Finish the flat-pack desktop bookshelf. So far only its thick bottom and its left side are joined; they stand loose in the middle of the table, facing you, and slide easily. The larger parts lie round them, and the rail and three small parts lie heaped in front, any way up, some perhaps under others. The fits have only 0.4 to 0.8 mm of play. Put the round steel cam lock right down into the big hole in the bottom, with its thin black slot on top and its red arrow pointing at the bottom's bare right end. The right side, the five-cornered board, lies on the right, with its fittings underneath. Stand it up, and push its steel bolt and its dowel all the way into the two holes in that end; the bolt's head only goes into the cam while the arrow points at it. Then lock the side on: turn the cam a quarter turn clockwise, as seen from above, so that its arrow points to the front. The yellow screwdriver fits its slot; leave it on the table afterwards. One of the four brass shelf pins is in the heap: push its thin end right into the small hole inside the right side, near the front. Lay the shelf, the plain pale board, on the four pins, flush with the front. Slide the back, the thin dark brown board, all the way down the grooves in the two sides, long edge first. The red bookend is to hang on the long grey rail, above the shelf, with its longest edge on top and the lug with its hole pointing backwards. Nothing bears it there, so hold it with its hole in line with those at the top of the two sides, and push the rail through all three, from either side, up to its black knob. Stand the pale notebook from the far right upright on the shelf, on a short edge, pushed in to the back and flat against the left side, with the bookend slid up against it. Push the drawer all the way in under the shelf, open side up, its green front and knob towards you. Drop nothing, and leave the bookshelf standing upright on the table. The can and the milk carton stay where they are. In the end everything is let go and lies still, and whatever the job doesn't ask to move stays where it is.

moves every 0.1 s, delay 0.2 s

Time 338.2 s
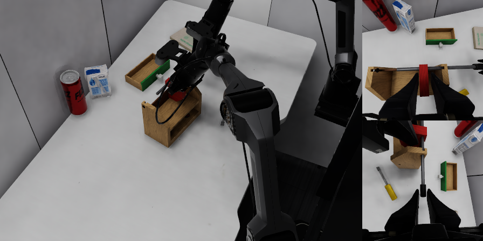C551 R511726494462590476421483559014 L497727464460587530560500580029

L519497472501502501500
L502497466500503500500
L490498463499503500500
L480498465
L475499467501500500500
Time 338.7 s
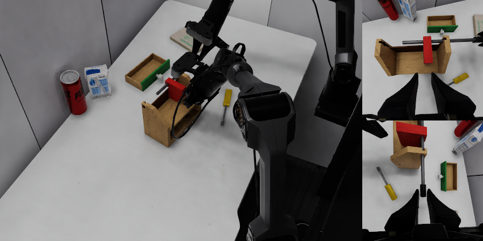C551 R511726494462590476421483559014 L505726451461587529562501579029

L473499470
L475502472502499500500
L478504475
L483504480
L488508491
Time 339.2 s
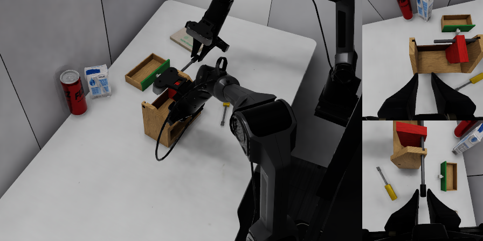C551 R511726494462590476421483559014 L493727438461587528560501580029

L492511500
L495512505502501500500
L497515505
L498513503
L497511502
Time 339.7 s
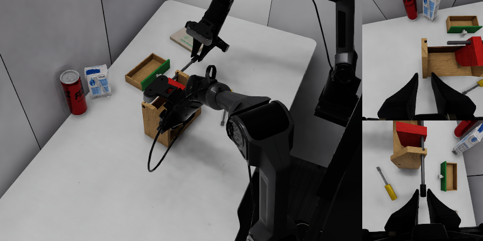C551 R511726494462590476421483559014 L489730436461587530560499580029

L497511501
L496512502
L496512503
L497510502
L498506502
